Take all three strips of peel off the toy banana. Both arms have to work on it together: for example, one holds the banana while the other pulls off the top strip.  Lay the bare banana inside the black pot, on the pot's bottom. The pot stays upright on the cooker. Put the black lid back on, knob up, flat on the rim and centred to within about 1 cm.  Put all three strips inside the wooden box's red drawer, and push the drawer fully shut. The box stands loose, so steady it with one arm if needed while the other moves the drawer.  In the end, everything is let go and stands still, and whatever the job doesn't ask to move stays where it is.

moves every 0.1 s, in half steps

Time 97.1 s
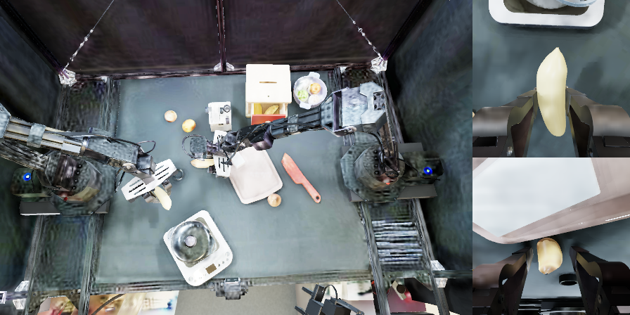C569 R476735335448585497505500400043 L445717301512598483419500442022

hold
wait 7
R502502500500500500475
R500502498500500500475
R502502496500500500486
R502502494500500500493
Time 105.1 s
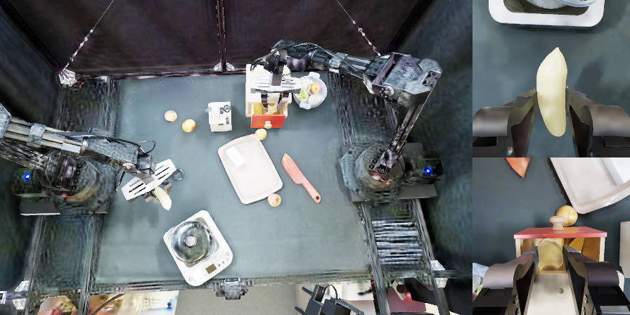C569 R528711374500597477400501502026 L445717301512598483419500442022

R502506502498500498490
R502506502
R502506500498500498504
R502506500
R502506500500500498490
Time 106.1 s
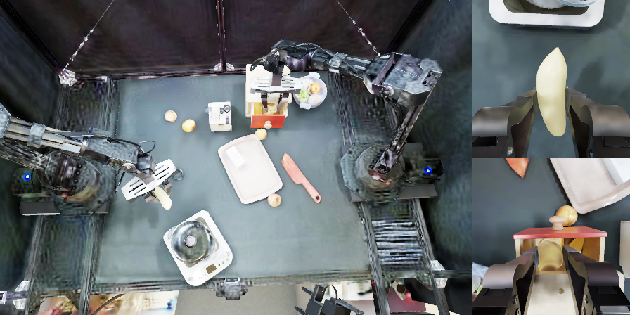C569 R528711374500597477400501502026 L445717301512598483419500442022

R504506500500498498504
R502506500
R502504502498500498490
R502504500
R502504502498498498504
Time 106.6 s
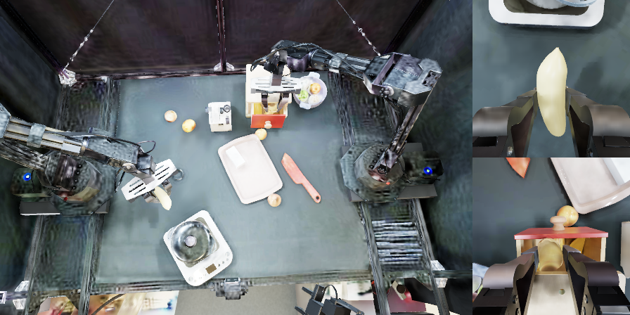C569 R529711374501597477400501502026 L445717301512598483419500442022

R500506502
R500504502500500500490
R500504504
R502504502500500500504
R502504500
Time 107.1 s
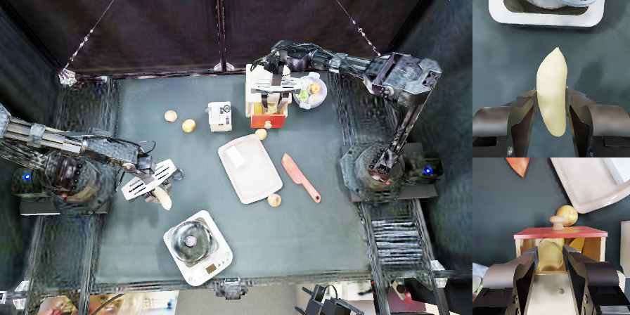C569 R528711374500597477400501502026 L445717301512598483419500442022

R502504502500498498490
R500510502
R502518502502500498504
R500524502
R502528502502500498490
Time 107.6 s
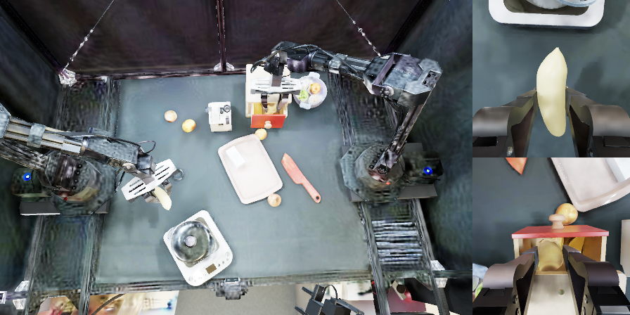C569 R528712374499598479400500502026 L445717301512598483419500442022

R504524500
R504518500500498496504
R504516500498500496514
R502514498498500496513
R502512500498500496509
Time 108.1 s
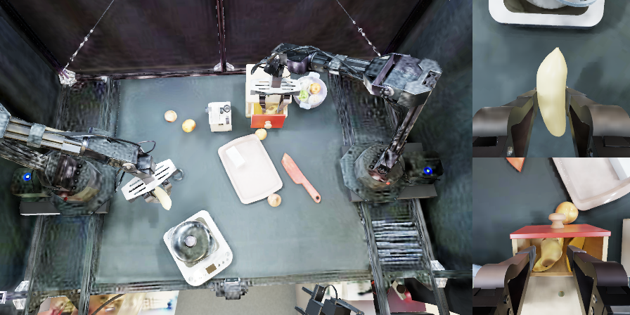C569 R528713374499598480400500502037 L445717301512598483419500442022

R504512498
R504512500
R504512500
R502512500
R502512500
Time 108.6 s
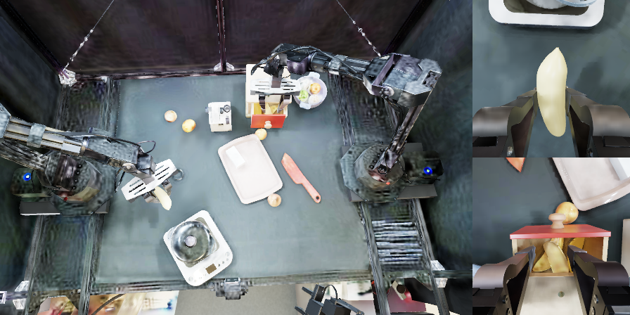C569 R528713374500598480400500502038 L445717301512598483419500442022

R502512500
R502492496
R502470494500500498500
R497452484524502494500
R490440473549504489500
R486458463563502488500
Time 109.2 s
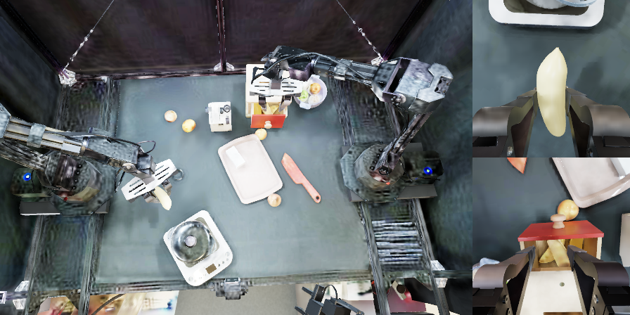C569 R528706371505600497400505507038 L445717301512598483419500442022

R493484459569500486500
R496506468571500491500
R498514472574498495500
R495534478574492501500
R495554480574486501500
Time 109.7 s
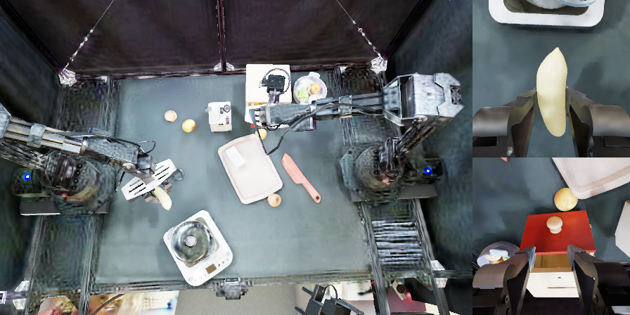C569 R526709362508587549401502512038 L445717301512598483419500442022

R497566488562482502500
R499570492550478499500
R500546500530484498500
R504524504514490495500
R504510506506496494500
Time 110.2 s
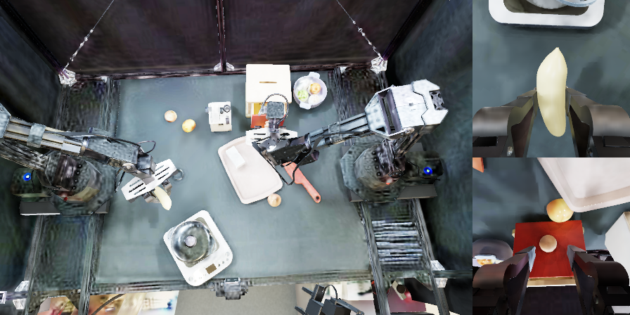C569 R525718359500571570400497502038 L445717301512598483419500442022

R505508508504500494500
R506508506
R506508504
R504506504
R504506506
R504506506
R504506506
R504504506
R504504504
R504504504
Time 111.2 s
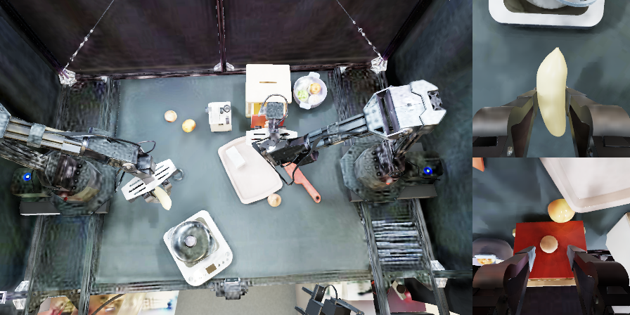C569 R525718359501571571400498502038 L445717301512598483419500442022

R504504502
R504504502
R504506502
R504506504
R504506504
R502504502
R502504502
R502504502
R504504504
R504504504
R502502502
R502502502
R503506520
R502510536
R504510556
R508510567
R508508569
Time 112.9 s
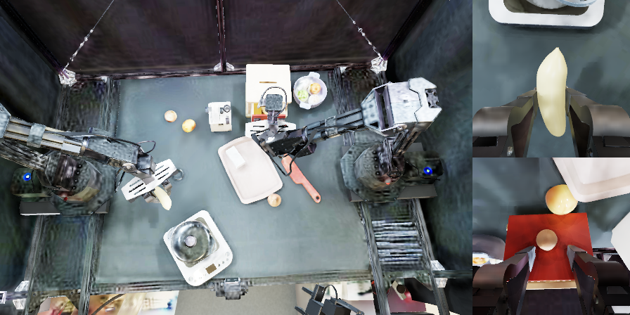C569 R525719368500570571400498502038 L445717301512598483419500442022

R508506565
R506504555
R505504544
R504502534
R502500530
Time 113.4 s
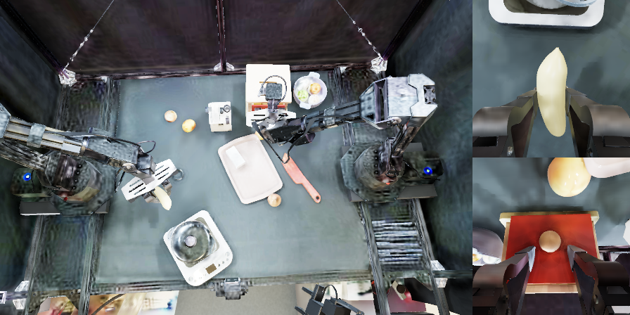C569 R526720377501570571400499502038 L445717301512598483419500442022

R501500522
R499500516
R497498510
R499498508
R499498508
R499498508
R499498508
R499498508
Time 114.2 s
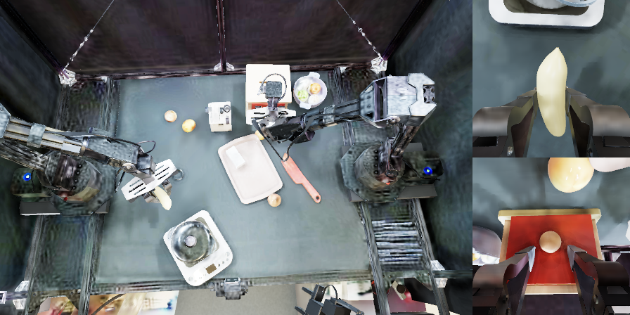C569 R526720378501570571400499502038 L445717301512598483419500442022

R499498508
R500500506
R502500504
hold
hold
R499500510
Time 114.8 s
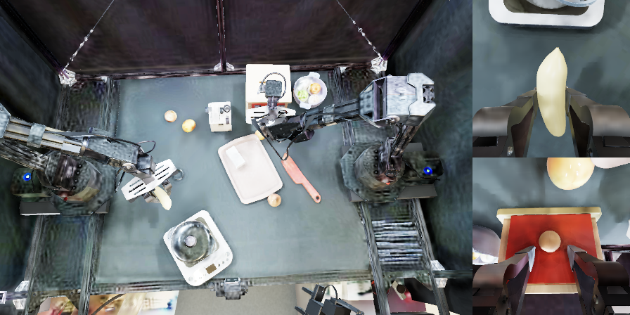C569 R526720379501570571400499502038 L445717301512598483419500442022

R501500518
R501500514
R499500508
R500500504
R500500504
R500500504
R502500504
R500500504
R500500504
R500500504
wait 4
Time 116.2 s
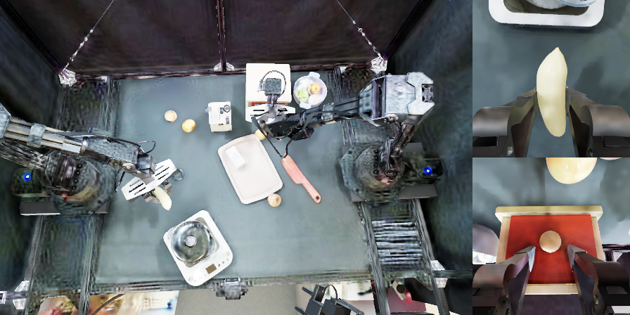C569 R525720381501570571400499502038 L445717301512598483419500442022

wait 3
R501480480
R498460462
R495440458495488488500
R489428455492474473500
R491434479487462461500
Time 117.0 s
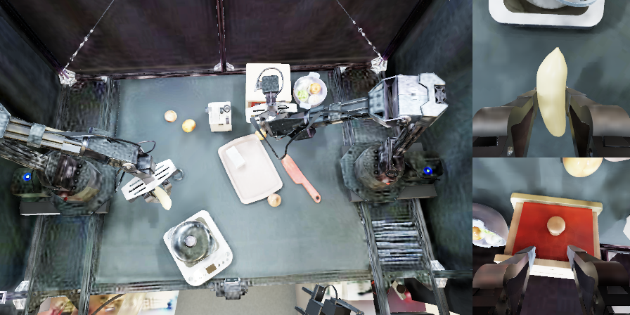C569 R526711377505572570401514493038 L445717301512598483419500442022

R494440500483456455500
R495446514479450453500
R497444522477450454500
R494450524475448456500
R494458524475446456500
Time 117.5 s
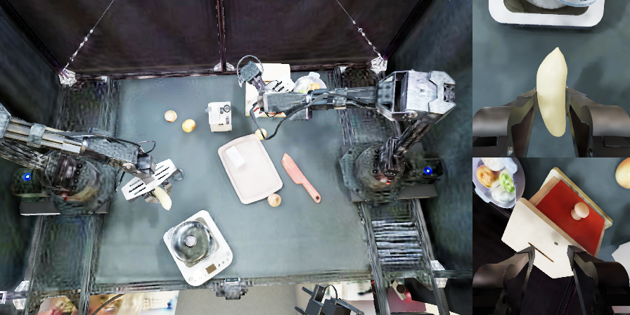C569 R527701382511579560427547450038 L445717301512598483419500442022

R494468528473444458500
R492478532471444458500
R492490536467442460500
R494494538464438462500
R492496538464436466500
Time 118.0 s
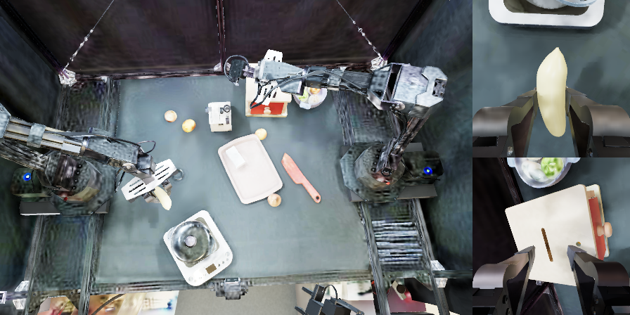C569 R528698391516587546480548415038 L445717301512598483419500442022

R491496540464434470500
R490496537464430474500
R490494537463428478500
R488494535463426484500
R488494537463424488500
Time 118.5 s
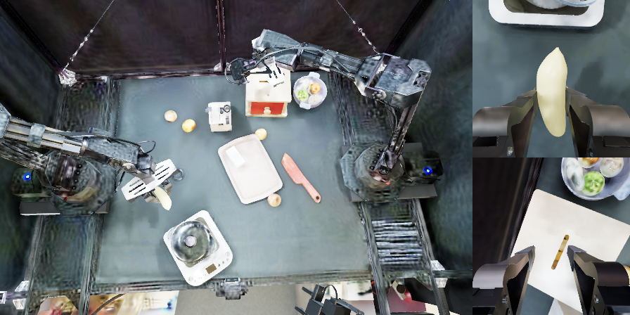C569 R528698402516594529542520411038 L445717301512598483419500442022

R487496539464420492500
R487498539466418496500
R487504543468416500500
R487510545468416502500
R487514549470416506500
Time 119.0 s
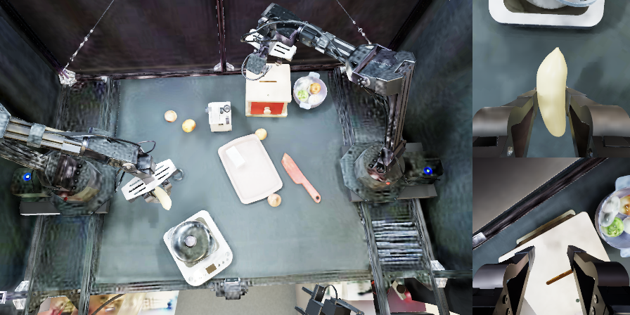C569 R528700414509599512590497456038 L445717301512598483419500442022

R487518551471414510500
R487530541479430513500
R488540531485446513500
R483548511491470509500
R480552497495488508500
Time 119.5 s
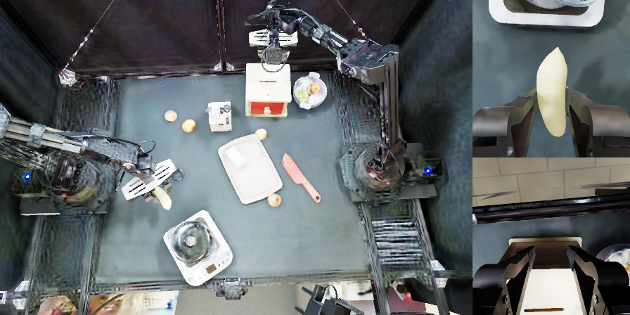C569 R529710424502600501600498498038 L445717301512598483419500442021

R481534479498496506500
R484516467
R485502461
R483490459
R481482459
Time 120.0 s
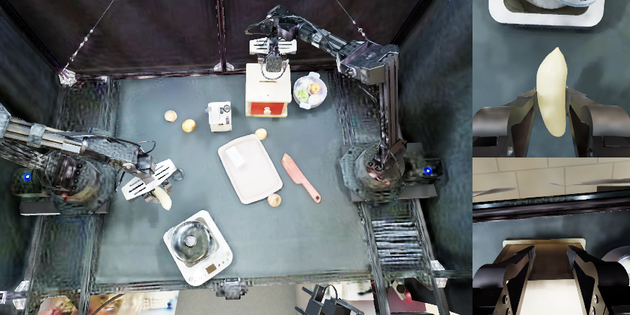C569 R530715421502600500600498497038 L445717301512598483419500442021

R479482457
R477482460500494504500
R474484466500494504500
R476486470500496504500
R478486472500496504500
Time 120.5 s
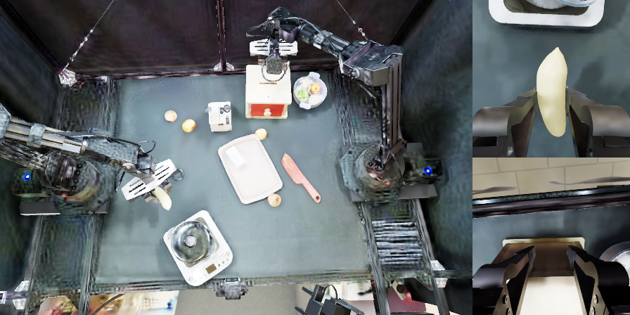C569 R530715419502600501600498497038 L445717301512598483419500442021

R476486472500496504500
R478488472498496504500
R476486472500494504500
R478488472498494504500
R476486472500496504500
R476486472500496504500
R476486472500494504500
R476486474498496504500
R476486474498496504500
R476486474498496504500
R476486474500494504500
R475486476500494506500
R475486476500494506500
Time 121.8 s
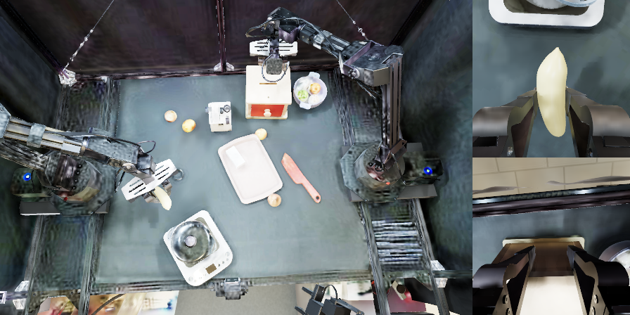C569 R530715419503600501600498497038 L445717301512598483419500442021

R476486474500494504500
R478486474500496504500
R478486474500496504500
R478486474498494504500
R478486474498494504500
R478486474500496504500
R477486476500496504500
R477486476500494504500
R489476489500494504500
R500464502500494504500
R498428498500496506500
R494396494500500506500
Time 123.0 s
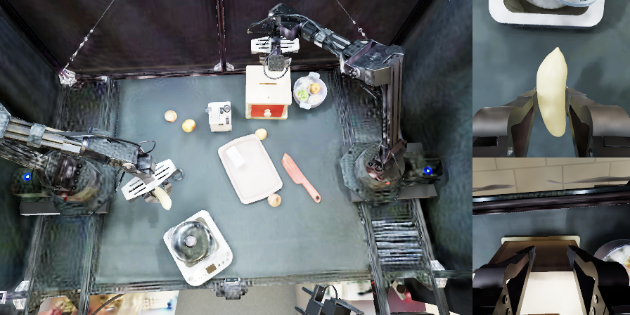C569 R531710420504600499600496498038 L445717301512598483419500442021

R496392446503520508500
R499404398505540508500
R498428354507554510500
R493448331507558514500
R492464321507554518500
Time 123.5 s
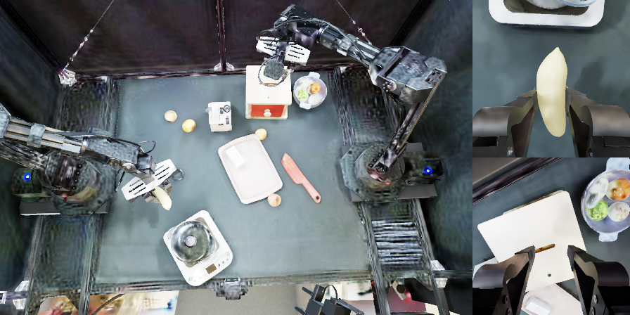C569 R533695397499600504591503459038 L445717301512598483419500442021

R492474319507550520500
R486484317503544522500
R478490312498540526500
R474496312494532528500
R472498310490528529500
